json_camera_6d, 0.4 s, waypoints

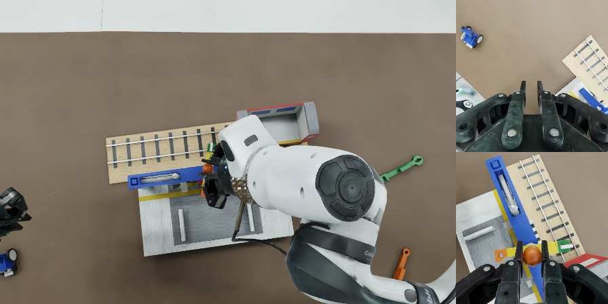R -42 33 623, -49 -1 87, 27 -95 14, 22. L -395 131 596, -2 16 99, 61 -78 13, 19. Camera 873, 1 -15 -99
{"right": {"position": [-0.042, 0.033, 0.623], "rotation": [-0.831, -0.301, -0.467, 0.266, -0.954, 0.140], "gripper": 0.022}, "left": {"position": [-0.395, 0.131, 0.596], "rotation": [-0.796, -0.600, 0.081, 0.605, -0.785, 0.134], "gripper": 0.019}}

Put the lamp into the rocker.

{"right": {"position": [-0.044, 0.035, 0.625], "rotation": [-0.831, -0.300, -0.468, 0.267, -0.954, 0.138], "gripper": 0.000}, "left": {"position": [-0.396, 0.130, 0.596], "rotation": [-0.796, -0.600, 0.081, 0.605, -0.786, 0.130], "gripper": 0.020}}
